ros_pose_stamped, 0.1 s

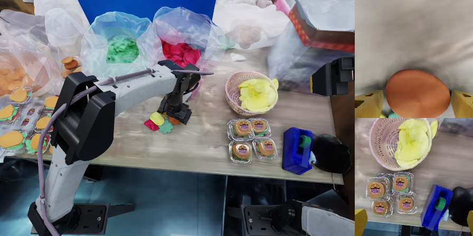R 274 -351 310, 44 0 -90, 3 -100 1, 94. L 347 8 12, -1 0 -100, -44 -90 0, 64. Camera 53 -3 569, 46 0 -89, 1 -100 1
right_pose: {position: {x: 0.2738, y: -0.3507, z: 0.3096}, orientation: {x: 0.974, y: 0.016, z: 0.227, w: 0.002}}
right_gripper: {position: 0.0940}
left_pose: {position: {x: 0.3468, y: 0.0077, z: 0.0122}, orientation: {x: -0.974, y: 0.228, z: 0.004, w: 0.001}}
left_gripper: {position: 0.0637}

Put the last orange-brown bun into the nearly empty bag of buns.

right_pose: {position: {x: 0.2738, y: -0.3508, z: 0.3098}, orientation: {x: 0.974, y: 0.016, z: 0.227, w: 0.003}}
left_pose: {position: {x: 0.3448, y: 0.0099, z: 0.0093}, orientation: {x: -0.973, y: 0.229, z: 0.009, w: 0.005}}
left_gripper: {position: 0.0542}
